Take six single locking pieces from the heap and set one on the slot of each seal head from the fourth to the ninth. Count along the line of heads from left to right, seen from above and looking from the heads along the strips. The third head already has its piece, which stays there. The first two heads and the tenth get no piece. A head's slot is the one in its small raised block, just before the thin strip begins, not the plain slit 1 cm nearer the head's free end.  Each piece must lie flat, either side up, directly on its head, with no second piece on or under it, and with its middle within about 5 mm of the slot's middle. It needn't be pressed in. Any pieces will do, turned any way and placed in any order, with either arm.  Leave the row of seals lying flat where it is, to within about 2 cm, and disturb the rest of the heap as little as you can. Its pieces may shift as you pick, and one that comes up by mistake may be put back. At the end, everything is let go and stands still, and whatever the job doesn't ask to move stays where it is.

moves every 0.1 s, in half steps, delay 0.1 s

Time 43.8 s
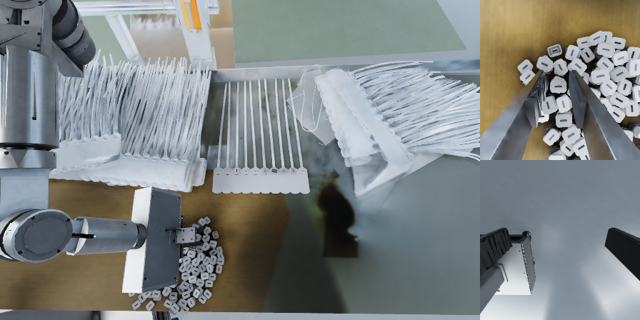C565 R511611115501600501534501406096e464595089 L474631261541591507506505400018e427540332

L498500499500500500486
L498500499500500500486
L500500500500500500486
L500488500
L500476500
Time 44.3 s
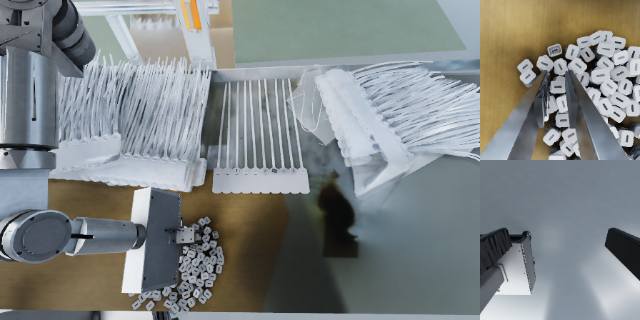C565 R511611115501600501534501406096e464595089 L474630261541591507506505400015e427539332

L500472500
L500484500
L502496501
hold
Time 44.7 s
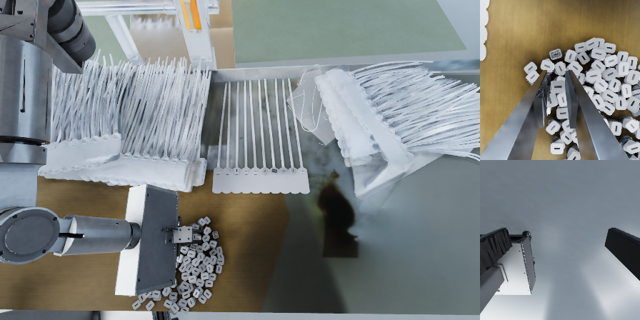C565 R511611115501600501534501406096e464595089 L474626260542591507506505400015e427538333

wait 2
L518502510498500499490e498504512
L563508544494500498490e487518542
L609514592491500495490e473534575
L634518641492498493490e463540593
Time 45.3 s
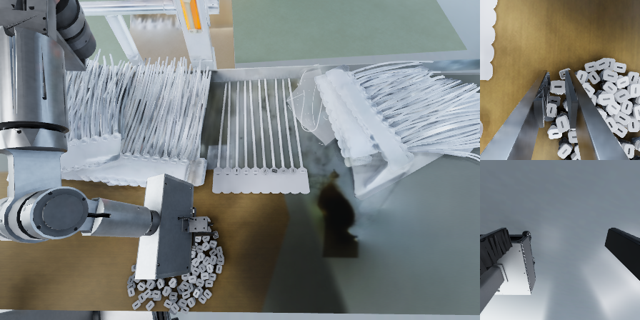C565 R511611115501600501534501406096e464595089 L484627268543590504505502400014e425540339

L630520678497498490490e456538593
L600516673502498488490e457532578
L557512620503496492490e472520549
L519506547e490506516
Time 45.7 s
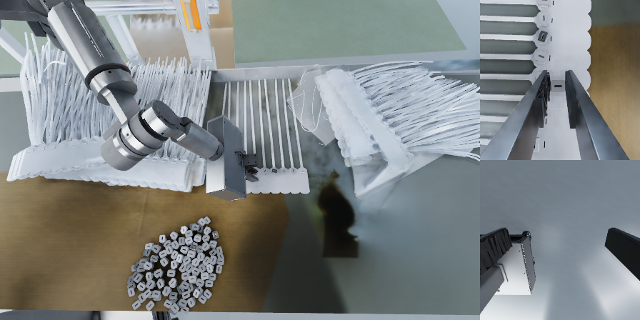C565 R511611115501600501534501406096e464595089 L510631304550586503506500400015e417547357

L501502509
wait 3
L501502498
hold
L501504498
L501506498
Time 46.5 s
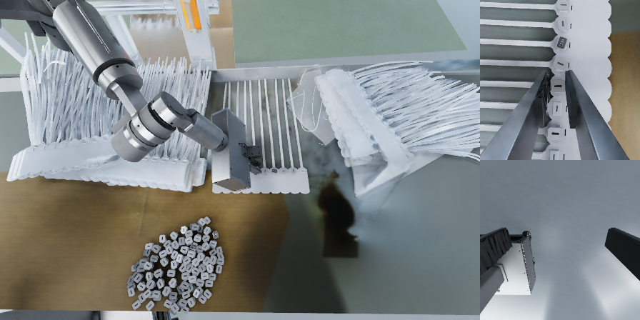C565 R511611115501600501534501406096e464595089 L511631305550586503506500400015e416548358

L501504498
L500504500
L500506500
L500506500
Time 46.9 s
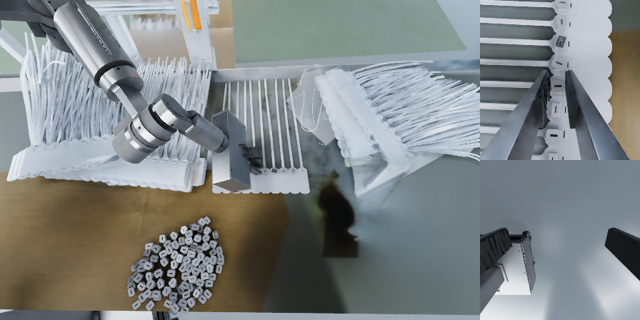C565 R511611115501600501534501406096e464595089 L511632304550586503506500400015e416548358

L500504500
L500504500
L501506498
L501504498
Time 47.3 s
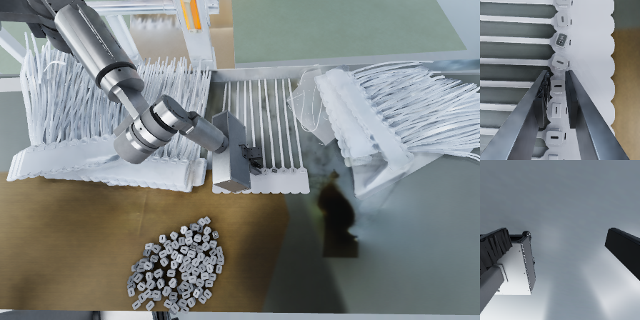C565 R511611115501600501534501406096e464595089 L511633304550586503506500400015e416549358

hold
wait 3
L500502500500500500514
L500502500500500500508
L500488500
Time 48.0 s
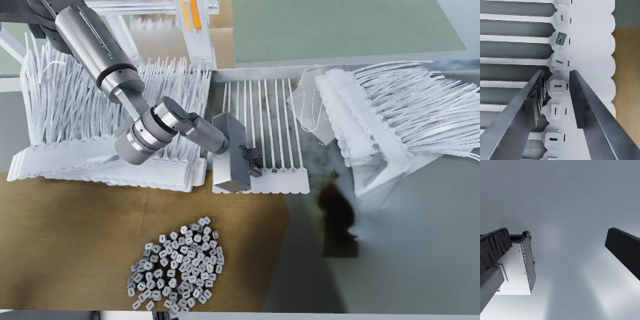C565 R511611115501600501534501406096e464595089 L511633304550586503506500400025e416549357

L500476500
L502482501
L500494500
hold
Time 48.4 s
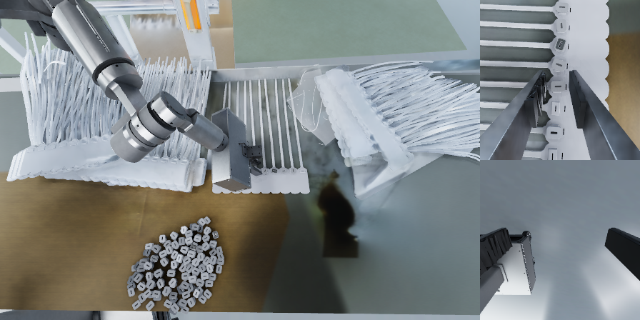C565 R511611115501600501534501406096e464595089 L511630304550586503506500400023e416548358

hold
hold
L499498491501502498500e500498500
L491492465503512491500e502494501
L474488431506522483500e503490503
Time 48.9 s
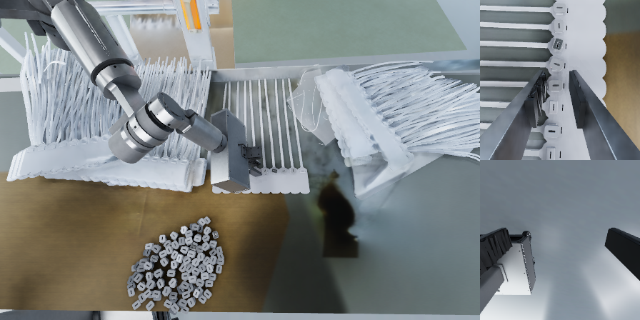C565 R511611115501600501534501406096e464595089 L510629300553585502502501400023e416547358

L451488404503528480500e504488506
L426490387498534480500e504488508
L402494382493538485500e504488508
L391498393489534490500e502488507
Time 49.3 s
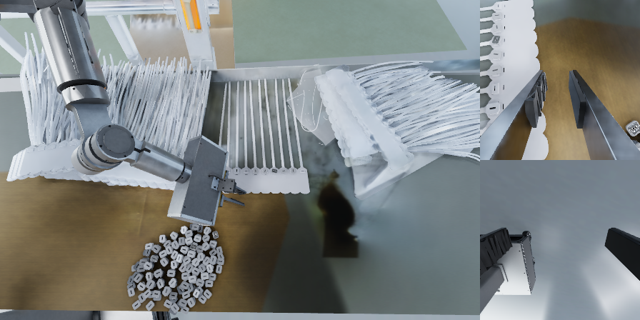C565 R511611115501600501534501406096e464595089 L497627279563576488481501402022e417545359

L401500420491526495500e502492505
L436500454494516498500e501496503
L476500483497506501500e501498503
hold
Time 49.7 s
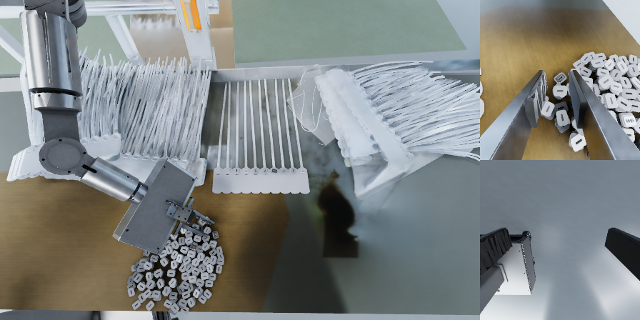C565 R511611115501600501534501406096e464595089 L479627264563573473464496407022e418543360

hold
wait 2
L500504500
L500506500
L498508499
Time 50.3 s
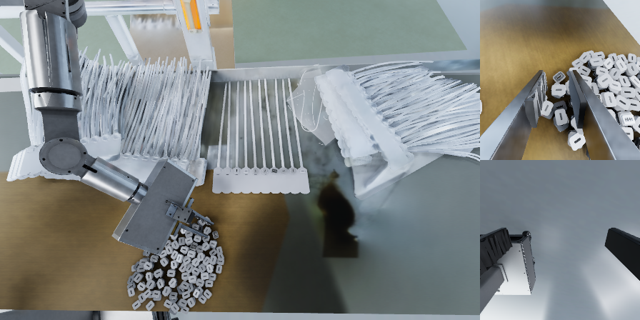C565 R511611115501600501534501406096e464595089 L480627264563573473464496407022e417544360

L498508499
L498506499497500501500
L498506499e492514504
L500506500
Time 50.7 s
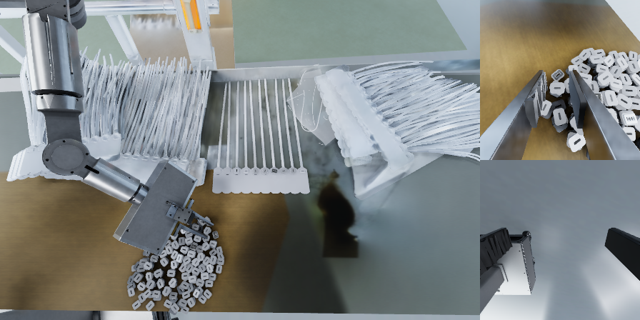C565 R511611115501600501534501406096e464595089 L479628264562573472464495407022e417545360

L500506500
L500504500
L500504500
L500504500
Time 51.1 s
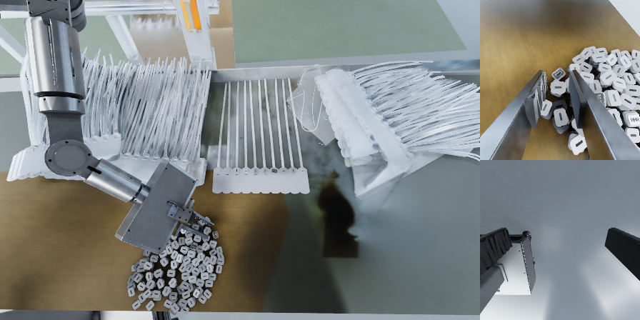C565 R511611115501600501534501406096e464595089 L479629264562573472464495407022e416546360

L498506499
L498506499
L500504500
L500506500e494514500
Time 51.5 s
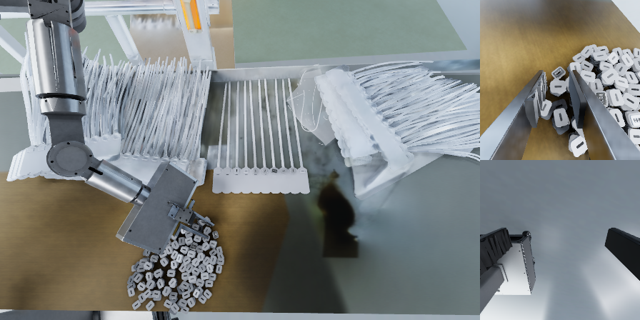C565 R511611115501600501534501406096e464595089 L479630264562573472464495407022e416547360

L498506499e492516499
hold
hold
hold
